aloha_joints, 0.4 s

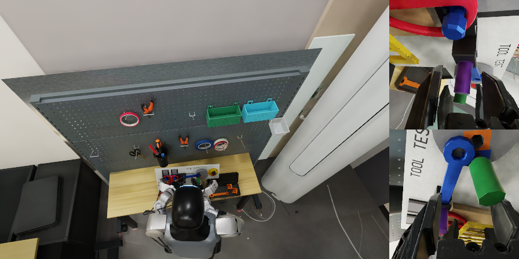R joints -17 -23 62 -20 95 -39 -35, 271 -1 186, 81 37 -46, -33 -36 -87, 46. L joints 2 -2 8 -28 -99 42 50, 273 59 194, 73 -47 -50, 40 -30 87, 40. Camera -149 -17 1328, 57 2 -82, 4 -100 0
[0.039, -0.036, 0.144, -0.487, -1.728, 0.739, 0.867, 0.48, -0.303, -0.404, 1.082, -0.347, 1.666, -0.686, -0.610, 0.55]

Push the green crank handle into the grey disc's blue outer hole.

[0.043, -0.025, 0.082, -0.488, -1.710, 0.691, 0.853, 0.48, -0.287, -0.492, 1.033, -0.367, 1.704, -0.623, -0.579, 0.57]
